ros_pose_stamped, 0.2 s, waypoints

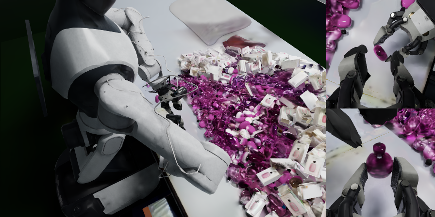R 264 -141 76, 55 80 -24, 83 -56 0, 37. L 264 -123 139, 24 -66 -71, -94 -33 -1, 35. Camera -25 -573 919, 25 52 -82, 90 -45 0
right_pose: {position: {x: 0.2640, y: -0.1413, z: 0.0756}, orientation: {x: -0.696, y: -0.368, z: -0.546, w: 0.287}}
right_gripper: {position: 0.0369}
left_pose: {position: {x: 0.2644, y: -0.1232, z: 0.1391}, orientation: {x: 0.754, y: -0.536, z: 0.311, w: 0.218}}
left_gripper: {position: 0.0346}

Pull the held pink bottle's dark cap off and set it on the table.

right_pose: {position: {x: 0.2641, y: -0.1412, z: 0.0759}, orientation: {x: -0.696, y: -0.368, z: -0.546, w: 0.287}}
right_gripper: {position: 0.0000}
left_pose: {position: {x: 0.2669, y: -0.1315, z: 0.1250}, orientation: {x: 0.753, y: -0.538, z: 0.309, w: 0.220}}
